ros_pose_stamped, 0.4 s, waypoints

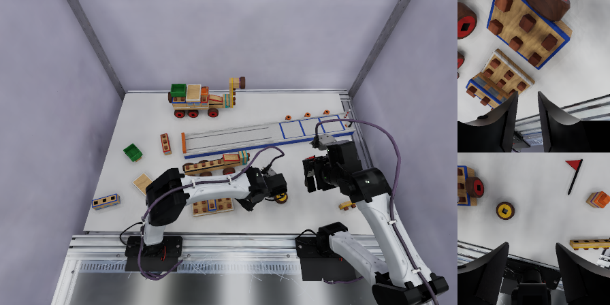R 177 -255 198, 56 15 -82, 27 -96 2, 66. L 152 -10 77, 37 6 -93, -61 -73 -30, 27. Camera -173 15 960, 51 2 -86, 1 -100 -2
right_pose: {position: {x: 0.1772, y: -0.2547, z: 0.1977}, orientation: {x: -0.943, y: -0.134, z: -0.302, w: 0.034}}
right_gripper: {position: 0.0656}
left_pose: {position: {x: 0.1515, y: -0.0104, z: 0.0767}, orientation: {x: -0.915, y: 0.354, z: -0.167, w: 0.098}}
left_gripper: {position: 0.0269}

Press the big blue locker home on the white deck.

right_pose: {position: {x: 0.1773, y: -0.2550, z: 0.1975}, orientation: {x: -0.943, y: -0.136, z: -0.301, w: 0.034}}
right_gripper: {position: 0.0665}
left_pose: {position: {x: 0.1642, y: -0.0078, z: 0.0989}, orientation: {x: -0.727, y: 0.675, z: -0.107, w: 0.074}}
left_gripper: {position: 0.0262}
